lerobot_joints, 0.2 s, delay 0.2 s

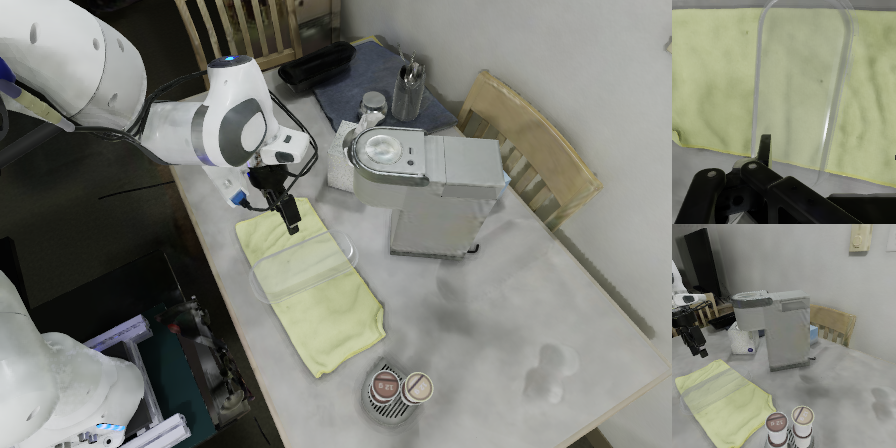R joints 9 6 11 -140 -27 138 40, 438 117 129, 1 -30 -95, -2 95 -30, 89. Camera 291 -336 888, 27 44 -86, 86 -51 0
{"j1.pos": 9.4, "j2.pos": 5.9, "j3.pos": 11.4, "j4.pos": -140.3, "j5.pos": -27.3, "j6.pos": 138.1, "j7.pos": 40.3, "grip.pos": 100}

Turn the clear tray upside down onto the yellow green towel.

{"j1.pos": 9.6, "j2.pos": 6.4, "j3.pos": 11.3, "j4.pos": -139.9, "j5.pos": -27.9, "j6.pos": 137.8, "j7.pos": 40.7, "grip.pos": 100}
